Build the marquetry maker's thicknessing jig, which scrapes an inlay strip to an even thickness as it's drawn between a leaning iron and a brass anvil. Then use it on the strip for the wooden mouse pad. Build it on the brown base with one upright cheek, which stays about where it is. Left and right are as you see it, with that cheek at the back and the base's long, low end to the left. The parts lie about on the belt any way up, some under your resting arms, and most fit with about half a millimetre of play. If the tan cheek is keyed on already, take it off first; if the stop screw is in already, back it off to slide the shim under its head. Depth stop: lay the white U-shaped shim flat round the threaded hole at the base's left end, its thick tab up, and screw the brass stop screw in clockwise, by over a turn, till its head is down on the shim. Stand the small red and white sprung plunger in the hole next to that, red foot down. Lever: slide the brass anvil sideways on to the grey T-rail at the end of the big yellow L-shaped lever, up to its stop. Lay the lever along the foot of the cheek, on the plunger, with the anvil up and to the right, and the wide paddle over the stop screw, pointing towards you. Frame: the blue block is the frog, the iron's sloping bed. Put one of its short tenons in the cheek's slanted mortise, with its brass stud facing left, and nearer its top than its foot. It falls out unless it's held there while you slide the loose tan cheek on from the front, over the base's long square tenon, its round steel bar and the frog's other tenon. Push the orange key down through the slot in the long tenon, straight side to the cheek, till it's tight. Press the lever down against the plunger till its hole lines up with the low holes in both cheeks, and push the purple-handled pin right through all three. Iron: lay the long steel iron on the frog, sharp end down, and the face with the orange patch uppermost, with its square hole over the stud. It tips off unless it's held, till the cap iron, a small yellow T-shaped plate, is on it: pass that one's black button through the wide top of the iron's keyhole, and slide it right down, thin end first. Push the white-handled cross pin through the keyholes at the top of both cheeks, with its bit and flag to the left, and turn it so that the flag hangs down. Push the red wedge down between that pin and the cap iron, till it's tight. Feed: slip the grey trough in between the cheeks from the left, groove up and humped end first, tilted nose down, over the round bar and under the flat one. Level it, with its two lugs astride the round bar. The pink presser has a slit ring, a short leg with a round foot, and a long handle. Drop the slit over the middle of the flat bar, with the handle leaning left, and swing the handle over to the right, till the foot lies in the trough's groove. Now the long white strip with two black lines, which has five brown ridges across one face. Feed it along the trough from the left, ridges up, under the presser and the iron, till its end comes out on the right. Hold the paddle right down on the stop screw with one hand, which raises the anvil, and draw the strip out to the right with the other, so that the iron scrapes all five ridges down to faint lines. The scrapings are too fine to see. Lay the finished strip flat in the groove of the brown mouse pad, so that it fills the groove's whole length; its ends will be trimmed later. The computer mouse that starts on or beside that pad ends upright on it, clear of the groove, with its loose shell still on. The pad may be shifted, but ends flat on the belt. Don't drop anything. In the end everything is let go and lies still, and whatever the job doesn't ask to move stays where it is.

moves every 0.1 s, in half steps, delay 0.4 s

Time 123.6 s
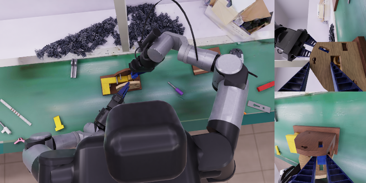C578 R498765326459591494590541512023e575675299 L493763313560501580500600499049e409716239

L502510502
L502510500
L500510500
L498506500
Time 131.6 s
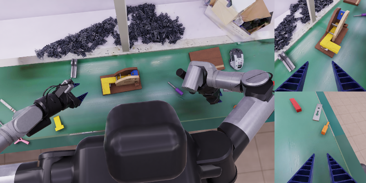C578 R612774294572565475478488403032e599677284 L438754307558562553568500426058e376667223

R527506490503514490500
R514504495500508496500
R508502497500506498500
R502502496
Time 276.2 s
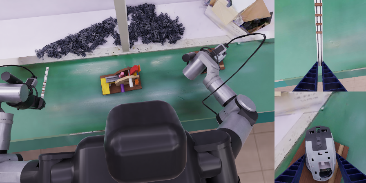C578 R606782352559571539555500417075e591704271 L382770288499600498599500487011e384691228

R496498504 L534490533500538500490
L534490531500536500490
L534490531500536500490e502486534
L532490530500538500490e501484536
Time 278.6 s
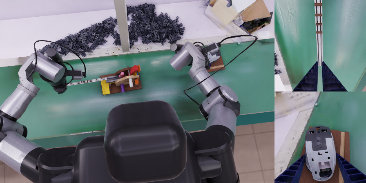C578 R599782353565571527537501407075e577705279 L412765313497600499516499401011e390685257

L502504502
L502504502
hold
hold
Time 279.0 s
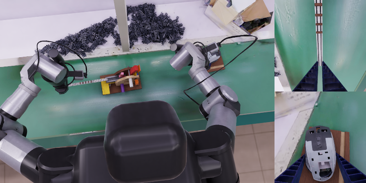C578 R599782353565571527537501407075e577705279 L413767313497600499516499401011e390685257

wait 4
R500504500 L500504502
R500506500 L500510504498500500490
R500508498 L502510500
R500508498 L502506496
R500508500 L502504494
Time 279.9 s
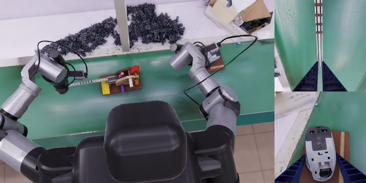C578 R599782353565571527537501407075e577705279 L413768313497600499516499401011e390685258

R500508500 L503504492
R500504500 L502504494
L502504498e498490506
L502504502e499490508
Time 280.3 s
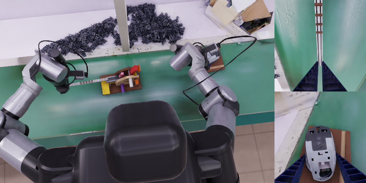C578 R598784353565571527537501407075e577705279 L413770313497600498516499401011e391686258

L498502504
L500502500
L502504498
L502502498
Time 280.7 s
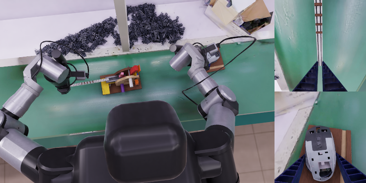C578 R598784353565571527537501407075e576705280 L414770313497600498516498401011e391685259

hold
hold
hold
R500502500 L518504501
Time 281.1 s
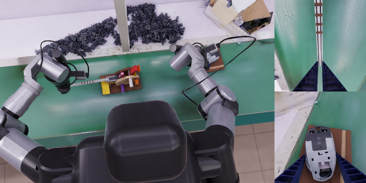C578 R598784353565571527537501407075e576705280 L414771313497600498516498401011e391685259

L534506504
R498502500500500500515 L544506507
R498502500500500500515 L541504509502502498490
R498502500500500500512 L542502507
L542502507
L544502507
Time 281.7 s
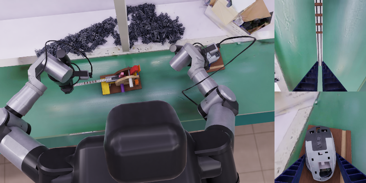C578 R599785353565571527537501407076e576705280 L418772314497600498516498401011e393687261

L542502507500500498490
R479480490 L530500504
R461458483 L518500503
R465462487 L510500503
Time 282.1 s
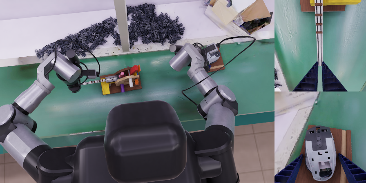C578 R599785353566571527537501407088e576706280 L427773315498600499516499401011e397689264

R471466490 L512500503
R469464486 L516500503
R455464483497502508460 L518500503
R445468480495502516460 L514500503
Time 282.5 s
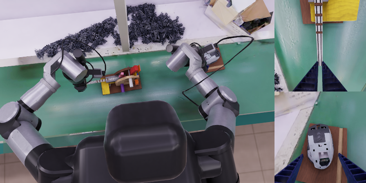C578 R593780351566571527537500407088e577706279 L433773316499600499516499401011e400691266

R447470484497502518460 L510500503
R445478486494504526471 L512500503
R441488486492504533483 L516500503
R435490485491506535494 L520500503
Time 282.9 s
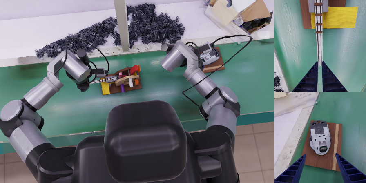C578 R585773348563573525536500407065e578706279 L437773316499600499516499401011e402691267

R431490483491506535500 L518500503
R429490483492506533500 L524500504
R431490483492506531500 L530500506
R453494489494502522500e508490507 L524500506
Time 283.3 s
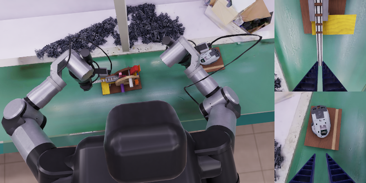C578 R573769344548586519533502406027e578705279 L440773317499600499516499401011e404692269

R453492491494502522500e511486509 L522500506
R443490488492504527500 L526500504
R453490491494504522500 L524498504
R453492489494504522500 L522498504
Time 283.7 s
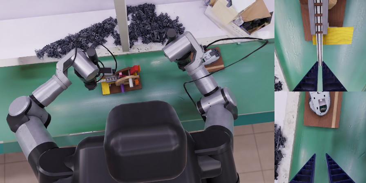C578 R558768341527596512529504404027e576706279 L445773318499600499516499401011e407693271

R437492483494504530500e512492503 L528500506e517492517
R453494489494504522500e520486505 L522500506e513490515
R461492489495504518500 L522500506
R439490486492504527500 L530500504
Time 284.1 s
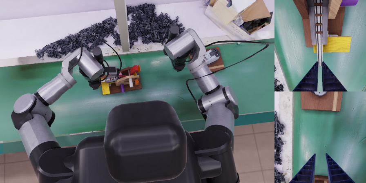C578 R548766338511599507526504404027e577704280 L450773319499600499516499401011e411694273

R453494489494504524500 L524498504
R455494487494504524500e514496497 L506500502
R443494484492504529500e516494497
R469498490495504518500
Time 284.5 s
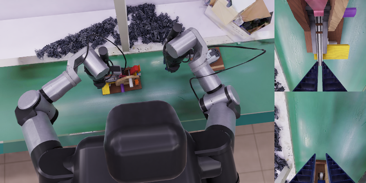C578 R536764335492600502522503403027e578703281 L456773319499600499516499401011e414693276

R473498490495504516500
R465494489495504520500
R467496492495502520500e506500496 Le496488506
R476498492495502516500e510496499 Le496488506
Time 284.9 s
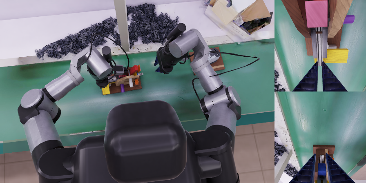C578 R525763333474596498519503402027e579704280 L458773320499600499516499401011e416693277

R488500495495502510500
R486500495497502510500
R486500495497502508500
R486498495497502508500
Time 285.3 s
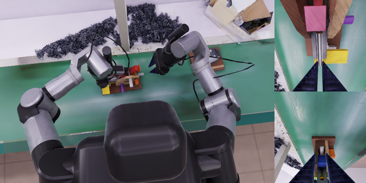C578 R518762331461592495517502401027e579705279 L458773320499600499515499401011e416693277

R492498497498500506500
R492500495498500506500
R488498495498502506500
R492498497e508498499
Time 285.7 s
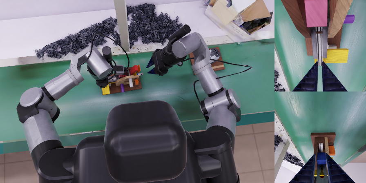C578 R515761330455589494515501401027e579705278 L458773320499600499515499401011e416692278

R496500498500500504500e508496501
hold
hold
hold
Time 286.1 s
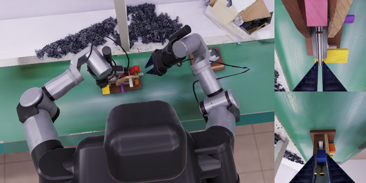C578 R513761330452587493515500401027e579706278 L458773320499600499516499401011e416692278

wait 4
L500500500500500500514
L500500500500500500509
L500500500500500500506
hold
hold
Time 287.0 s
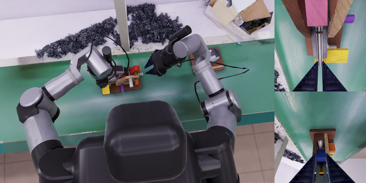C578 R512761329451587493515500401027e580705278 L458773320499600499516499401012e416692278

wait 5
R498504500 L499486490
R494508500 L497472482
R492512497 L500480468
R490514495 L501496458
R494510496 L508518467500502500479
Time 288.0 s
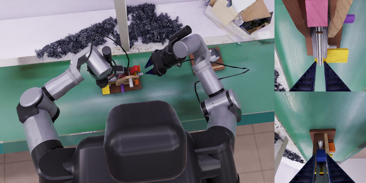C578 R512761329451587493515500401027e580705278 L458773319498600499516499401020e415692277

R494506496 L516534479500502500479
R494504498 L515532487498500500493
R496504498 L503524492
R496502498 L500520498e500498500
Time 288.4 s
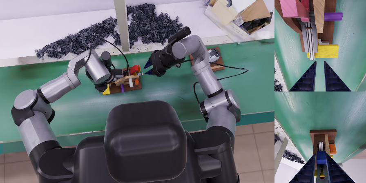C578 R512763329451587493514500401027e579706277 L457770314498600499516500401014e412692275

R496502498 L500522496e500500500
R496502498 L498514500
R496502498 L498510498
L500508496
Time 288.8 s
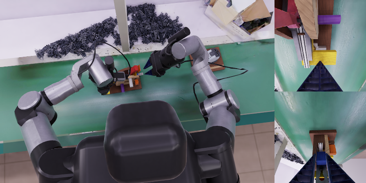C578 R511764329451587493515500401027e579706277 L459776312498600499516499401000e413694275

L500508496
L500508496
L500506496
L500506496
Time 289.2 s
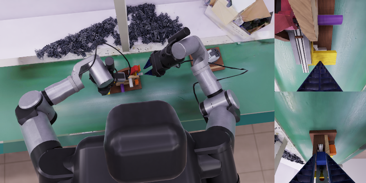C578 R511764329451587493515500401027e579706277 L459778312498600499516499401000e413694275

L500506496
L500504496
L500504496
L500506496
L500506496
R492512499 L500504496
R486522499 L500504496
R490518497 L500506496
R494514500 L500506496
R492516499 L500504496
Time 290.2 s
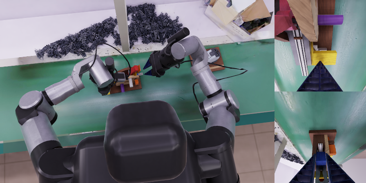C578 R511764329451587493515500401027e578706277 L459778312498600499516499401000e413694275

R490514499 L500504496
R492512499 L500506496
R494508500 L500506496
R494508500 L500504496
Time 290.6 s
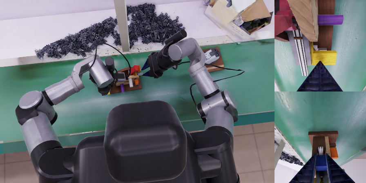C578 R509768329451587493515500401027e576707277 L459778312498600499516499401000e413694275

R494510502 L500504496
R496508500 L500506496
R498502502500500502474 L500504496
R500500502500500502474 L500504496
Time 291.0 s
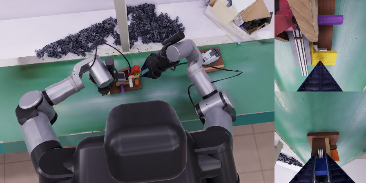C578 R507771329451587493515500401027e575708277 L459778312498600499516499401000e413694275

R500498502500500500488 L500506496
R500498502500500500490 L500504496
R500498502500500500490 L500504496
R500498502500500500490 L500506496
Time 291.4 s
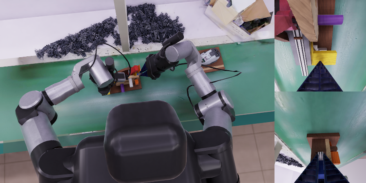C578 R507772328450586492515500401012e574709277 L459778312498600499516499401000e413694275

L500504496
L500504496
L500504496
L500504496
L500504496
L500506496
L500506496
L500504496
R508498503 L500504496
R516498503 L500504496
R524500504 L500504496
R526502504 L500504496
R526502504 L500504496
R528502504 L500504496
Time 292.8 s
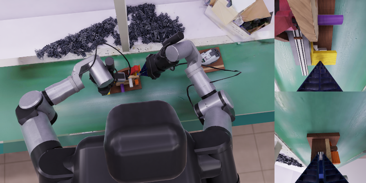C578 R507772329450586492515500401011e574708277 L459778312498600499516499401000e413694275

R528502504 L500504496
R526504502 L500504496
R528504502 L500504496
R530504504 L500504496
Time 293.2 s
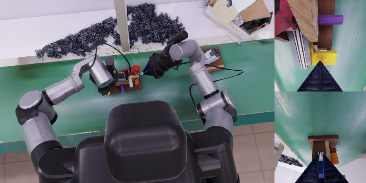C578 R511772329450586492515500401011e576708277 L459778312498600499516499401000e413694275

R528504502 L500504496
R526504502 L500504496
R530504502 L500504496
R530504502 L500504496
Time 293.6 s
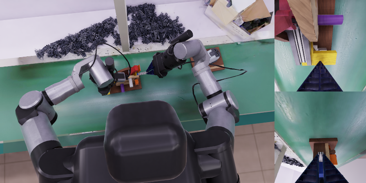C578 R515772330450586492515500401011e578707277 L459778312498600499516499401000e413694275

R526504502 L500504496
R528504502 L500504496
R530504502 L500504496
R528504500 L500504496
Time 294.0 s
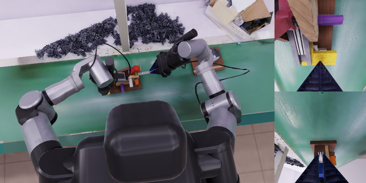C578 R519771331450586492515500401011e580706276 L459778312498600499516499401000e413694275

R528504500 L500504496
R530504502 L500504496
R544504503 L500504496
R558504506 L500504496
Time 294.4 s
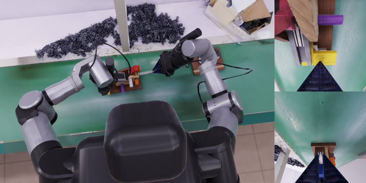C578 R524771332450586492515500401011e582705276 L459778312498600499516499401000e413694275

R564504507 L500504496
R564502507 L500504496
R564502507 L500504496
R562502506 L500504496
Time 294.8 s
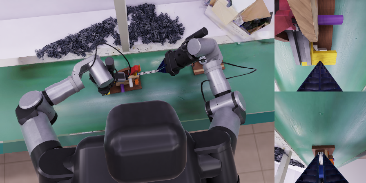C578 R531772333450586492515500401011e584704276 L459778312498600499516499401000e413694275

R558502506 L500496496
R550502506 L500490496
R542500503 L500486496
R524500502 L500490498
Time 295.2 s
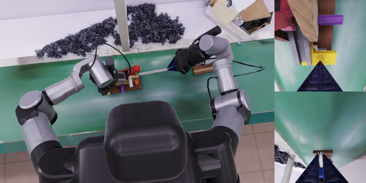C578 R543772334450586492515500401011e587701277 L459778312498600499516499401000e413694275

R520500501 L500492498
R520502499 L500490498
R524502500 L500490500
R518500501 L500492500
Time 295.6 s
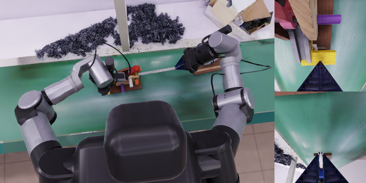C578 R552772336450586492515500401011e589698279 L459777312498600499516499401000e413694275

R516500501 L500494498
R516500499 L502492498
R518500499 L502492500
R516500499 L502494500
